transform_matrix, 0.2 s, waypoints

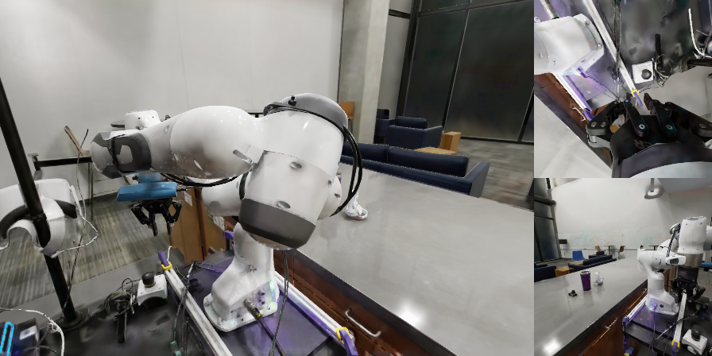R 200 190 219, 1 -1 -100, 47 88 0, 36. Camera -525 341 618, 75 -56 -34, -60 -80 -2
matrix: -0.882 0.471 0.012 0.200 0.470 0.882 -0.010 0.190 -0.015 -0.003 -1.000 0.219; gripper: 0.036

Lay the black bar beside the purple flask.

matrix: -0.919 0.394 0.005 0.146 0.394 0.919 0.001 0.252 -0.004 0.003 -1.000 0.195; gripper: 0.037
